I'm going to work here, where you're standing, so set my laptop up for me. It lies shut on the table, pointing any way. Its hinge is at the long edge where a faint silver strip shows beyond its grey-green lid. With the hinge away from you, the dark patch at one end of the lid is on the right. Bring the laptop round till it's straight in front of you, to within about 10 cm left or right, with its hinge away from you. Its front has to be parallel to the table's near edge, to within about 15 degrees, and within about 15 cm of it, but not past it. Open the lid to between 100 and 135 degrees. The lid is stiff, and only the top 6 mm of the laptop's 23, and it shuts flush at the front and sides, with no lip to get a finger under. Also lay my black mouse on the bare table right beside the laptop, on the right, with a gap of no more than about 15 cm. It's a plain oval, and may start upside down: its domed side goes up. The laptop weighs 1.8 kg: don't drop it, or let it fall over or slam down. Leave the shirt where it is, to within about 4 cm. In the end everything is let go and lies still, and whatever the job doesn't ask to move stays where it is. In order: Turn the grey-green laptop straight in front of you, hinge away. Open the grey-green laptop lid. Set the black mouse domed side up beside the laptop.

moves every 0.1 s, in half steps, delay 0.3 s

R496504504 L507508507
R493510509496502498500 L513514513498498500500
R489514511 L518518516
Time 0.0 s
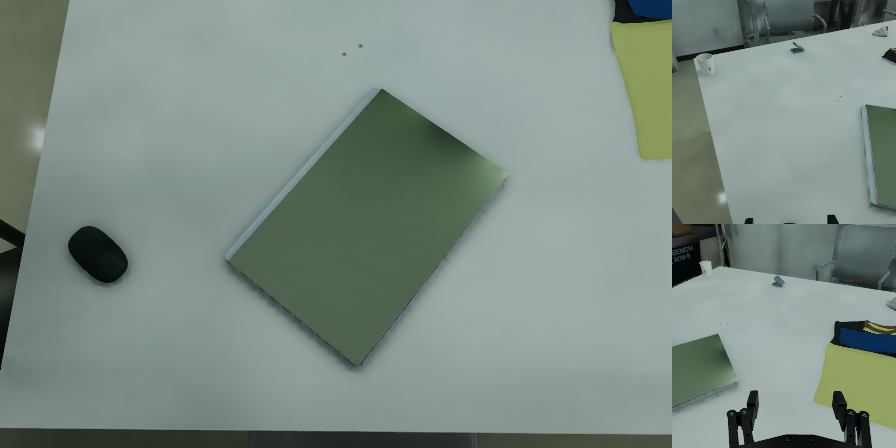C570 R606648306464527589593500537071e588662187 L393649308533557575592499460071e394655197

R487510511496500498500e509492493 L518518518e493490493
R487510511e511490493 L518518518498498500500e489486489
R487514509496500498500 L517524512
R487516509496500498500 L522520514
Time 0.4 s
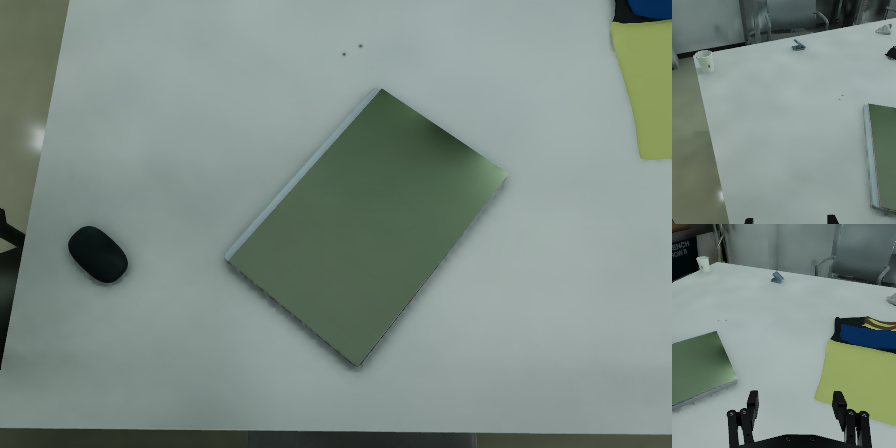C570 R605649307465529589593500537071e588663187 L395651310532558575592499461071e394656198

R489514511494502499500 L520518516498498500500
R489512511 L518518516
R487508511498500498500 L520516516e499502506
R489510511496500498500 L518518516498498502500e499500506
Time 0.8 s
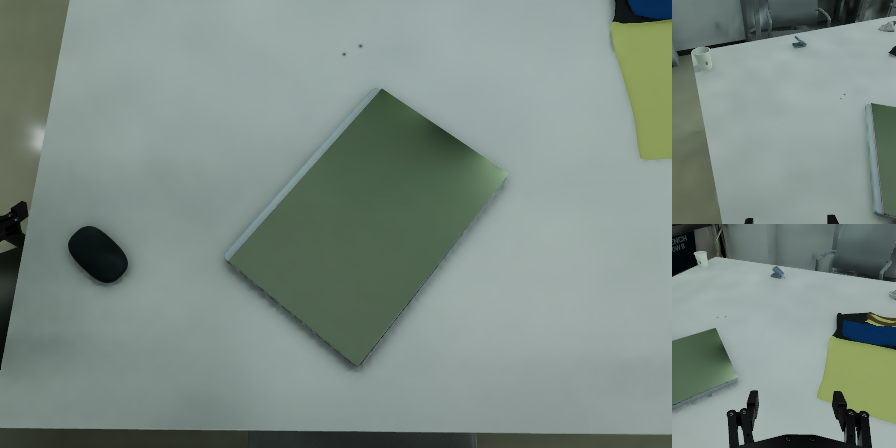C570 R602652309466532588593501536071e589661186 L399655314531559575593499463071e393655197

R489512513 L518520516
R487510513496502498500 L520518516
R487512511 L520516518498498500500
R487510511496500498500 L518518518
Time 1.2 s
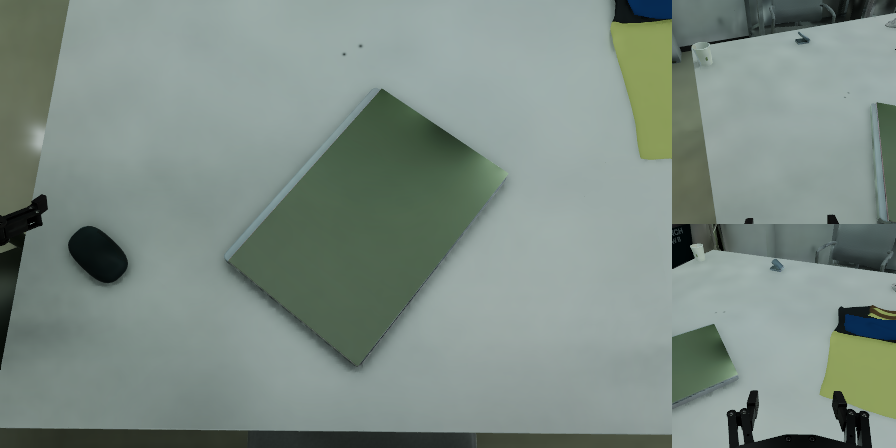C570 R600654311467535588594501535071e589662187 L402659317529560575593499464071e394656199

R489512511 L520516518
R489510513498500496500 L518518516498498500500
R489510511496502498500 L516518516e499500508
R487510511 L518518518e497500508
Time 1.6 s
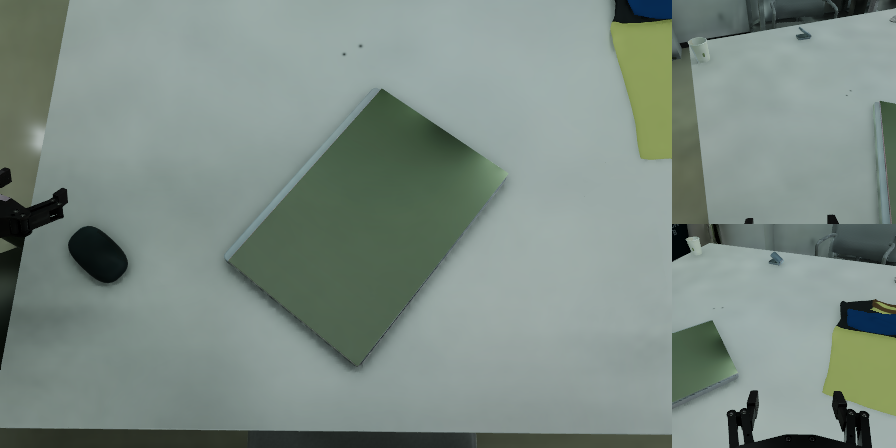C570 R598657313468538587594501534071e590662188 L405662320528561574594499465071e395658202

R489510511496500498500 L516520516498498500500
R489512511 L518518516
R489510513496502496500 L518518516498498500500
R489512513 L516520518
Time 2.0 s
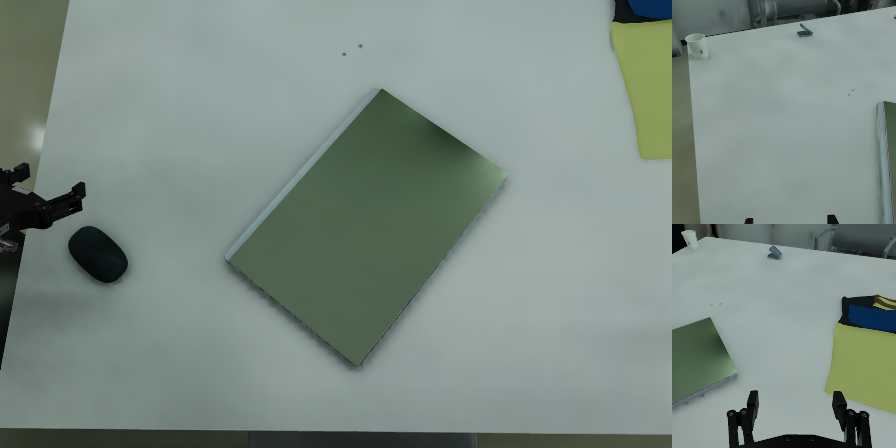C570 R596659316469541586594501533071e590662190 L409666324527562574594499466071e395659204

R487508511498500498500 L518518518
R487510511496500498500 L518518516498498500500e497500512
R487512513 L518518516e495498513
R487512513496502498500 L518520514496500502500
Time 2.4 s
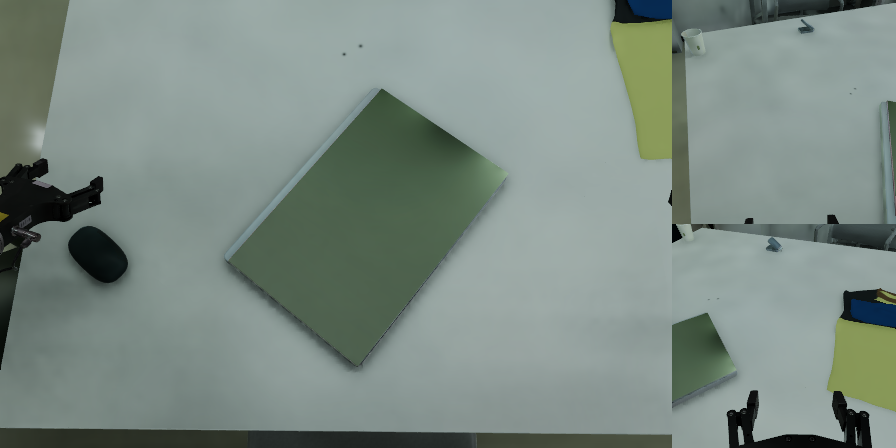C570 R594662318470543585595501532071e590663191 L412670327526563573595499467071e397661207

R489514513 L518520516
R485512514496500498500 L518520516498500502500
R487512513496500498500 L518520516
R487512513496502498500 L520518514498500500500
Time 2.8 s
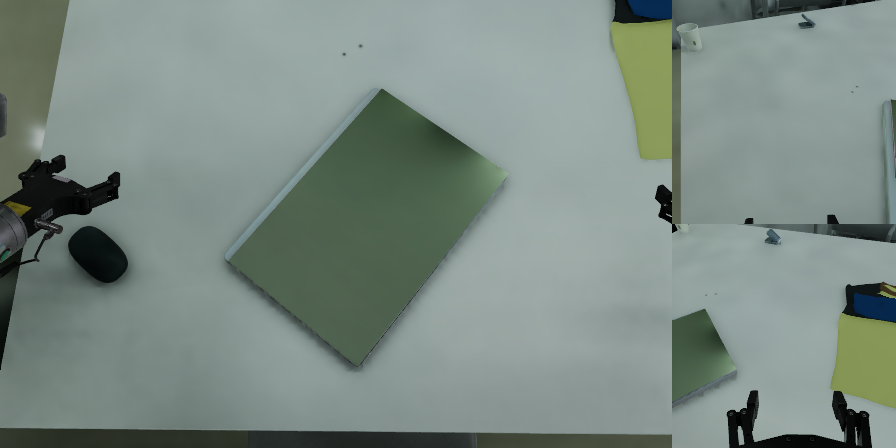C570 R593664320472546584595501531071e591663193 L415673329525564573595500468071e397661209

R488514515494502499500 L519518512496502500500
R484516518494502499500 L521520512494502503500e492494517
R484516518496502496500 L519520512496502504500
R482516518494500499500 L519520510496504504500
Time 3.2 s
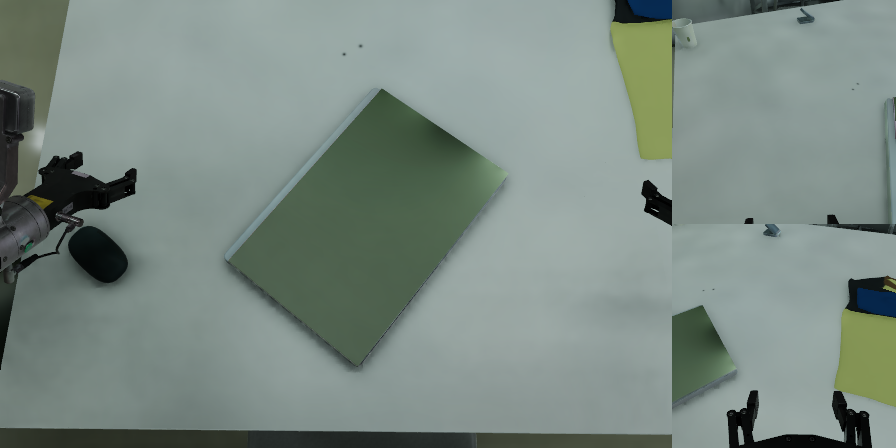C570 R590667322473549583595501531071e591664195 L418677332524565572595500468071e399663212

R482518518494500499500 L519520510496504502500
R491510513 L513514507
R489510511496502498500 L512512503496504502492
R488516515494502499500 L514514501494506505492e481486512
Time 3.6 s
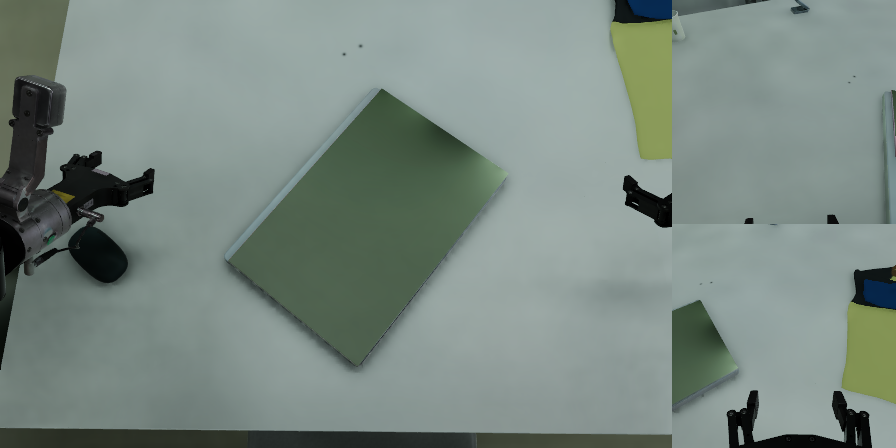C570 R587671326474553581596501529071e591665200 L423681335524568569594501466071e398662215

R480518518494500499500e512496521 L516516500494508505494e477482512
R482518518494500499500e512496521 L516518498495508507500
R484516516494500497500 L516514500494506505500
R486514516494500497495 L513512495494508505493
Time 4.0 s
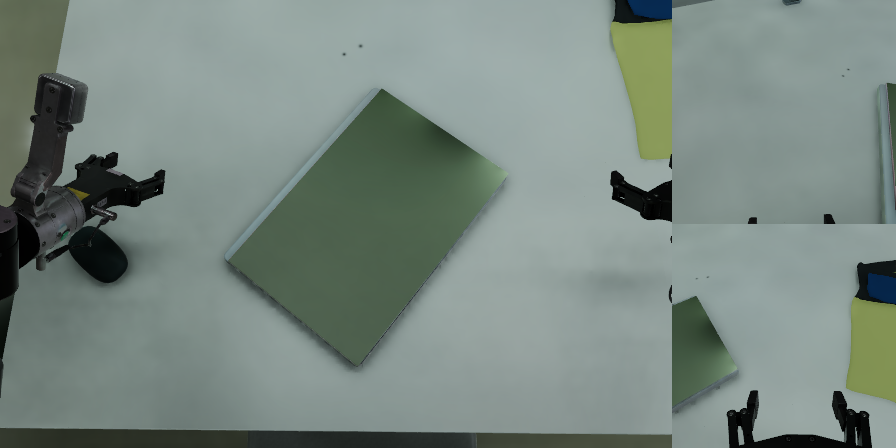C570 R585674328476556579596501529071e591666202 L426684335525570567593502463064e397661217

R484514518492500497495 L513512491495512507493
R484516518492500497500 L515512488493514507495e467468512
R482516518494500499500 L515510488493514507500e467466514
R485512514496500498500 L505508491495510507500
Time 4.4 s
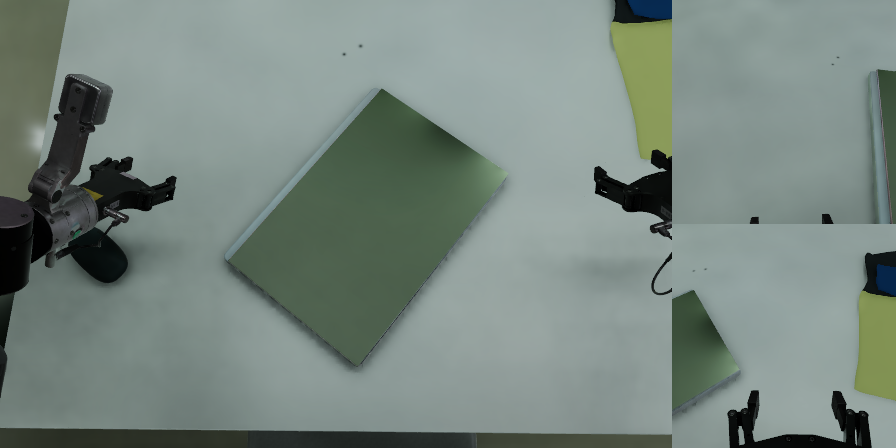C570 R581678331477561576596501528068e592665207 L430687334527574562590503457059e393658220

R485512514494500499494e509496523 L511508487495510507492
R484516516492498497494e511492529 L512508485493514507492
R482518518492498497500 L516508480493516507495e469462515
R482516518492498497500 L512508483493516509500
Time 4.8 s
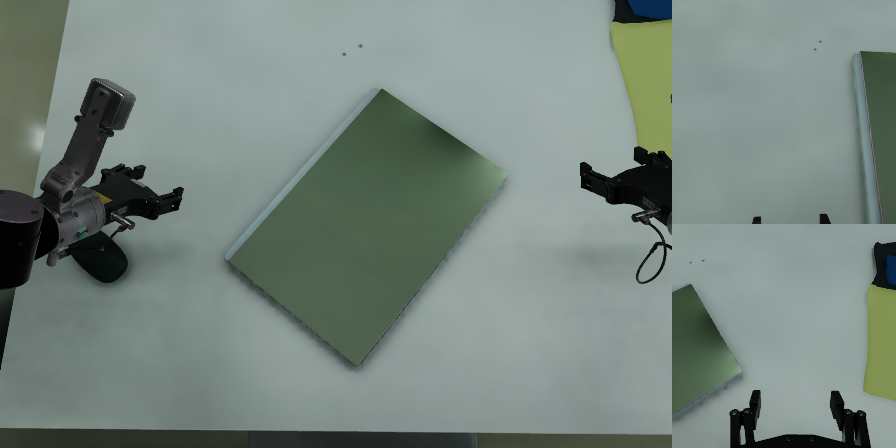C570 R578681334478564573596501528067e592666211 L432689332528577557586505450056e389653222

R487508513494498499500 L505506489495510507500
R489508513494498499493 L507504489495512507492
R485514514492498497493 L510508483493514507492
R482516516490498497495 L514510480493516509495
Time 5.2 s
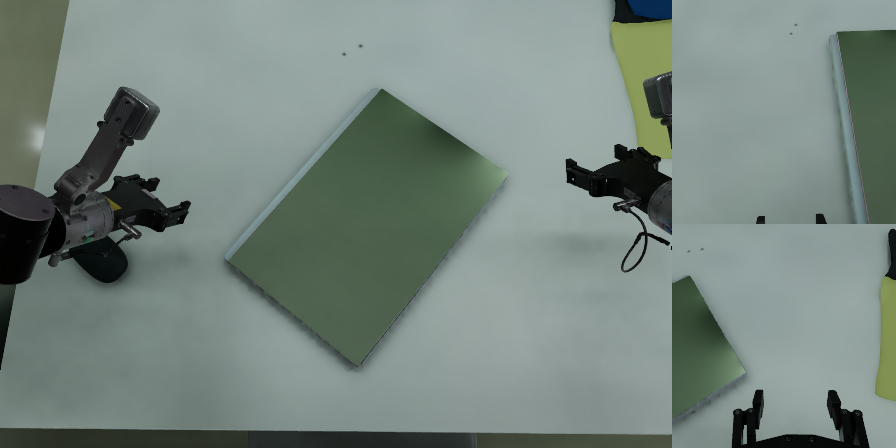C570 R575684337478569569596502529061e593665217 L435691328530582549580506441049e384647224

R484512516492498497500 L512508483493516509500e482464520
R486512516492496497491 L514508480493518507492e482462524
R486516516489496495491 L512506481493518509492
R484516516487496495494 L514510478491518509495
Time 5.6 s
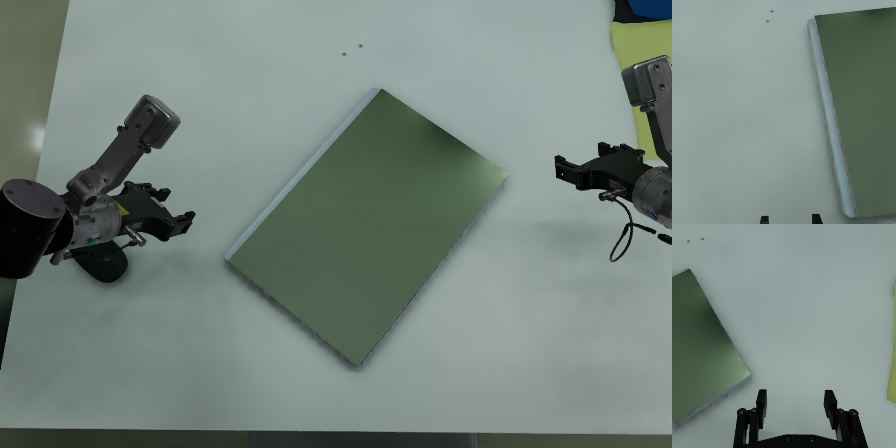C570 R571688340478574564595503530055e595663223 L438693324531586541573506432042e381642227

R489512513489496495500 L512508485493514507500
R491510513491496495490 L510508485493514507492
R485512514490494497490 L512508481491516509492
R483512514488494497493 L514508480491518509495
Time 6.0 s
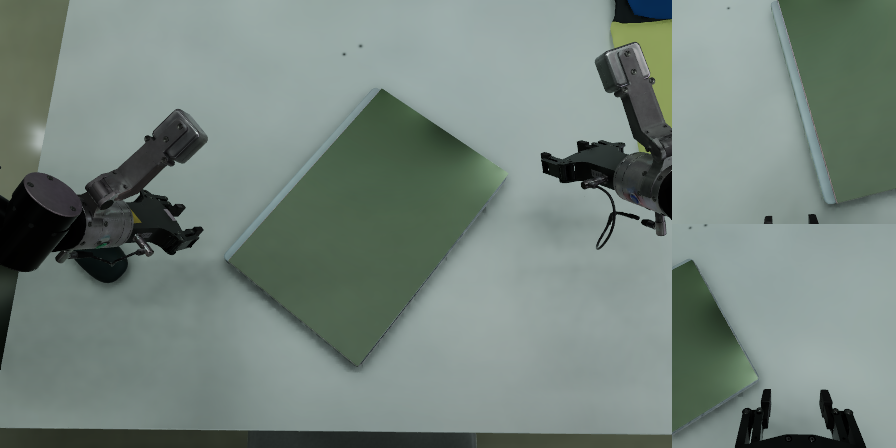C570 R567691342477579557595504532047e601656230 L442694319531589532563505423035e379637232

R490508515492496497500 L512506485493516507500e499478524
R492508515491494495489 L512506485493516507492e499478524
R485512512490494497489e510462541 L512508483493516509492
R485510514488494497492 L516508480493518509495
